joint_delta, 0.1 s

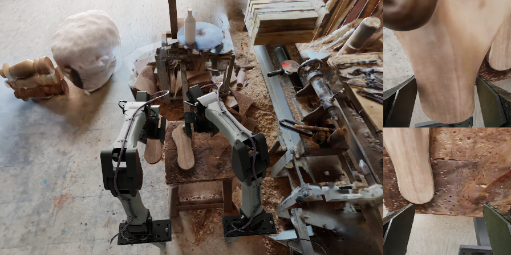R joints 24 113 103 -67 2 20, 360 -41 135, 22 5 -97, 7 -100 -4, 86. L joints -3 106 89 -61 8 3, 354 167 115, 18 -15 -97, -13 -98 12, 74. Camera -118 26 952, 54 -3 -84, -6 -100 0

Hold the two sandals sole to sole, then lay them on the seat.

R451431442479491420501 L427512518509460419459
